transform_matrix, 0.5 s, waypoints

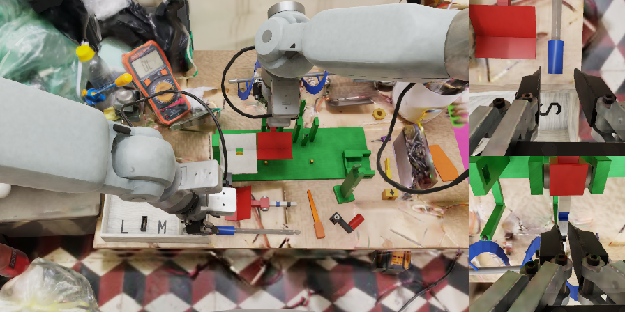R 600 -28 82, 26 0 -97, -3 100 0, 8. L 338 88 59, 1 -30 -95, -100 1 -1, 29. Camera 103 46 844, 44 1 -90, 1 -100 -1
right matrix: -0.965 -0.029 0.261 0.600 -0.029 1.000 0.004 -0.028 -0.261 -0.003 -0.965 0.082; gripper: 0.008
left matrix: -0.009 -1.000 0.009 0.338 -0.953 0.006 -0.302 0.088 0.302 -0.012 -0.953 0.059; gripper: 0.029

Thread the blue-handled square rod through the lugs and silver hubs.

right matrix: -0.965 -0.028 0.260 0.599 -0.027 1.000 0.009 -0.028 -0.260 0.001 -0.966 0.083; gripper: 0.000
left matrix: -0.005 -1.000 0.008 0.338 -0.952 0.003 -0.306 0.084 0.306 -0.009 -0.952 0.032; gripper: 0.030
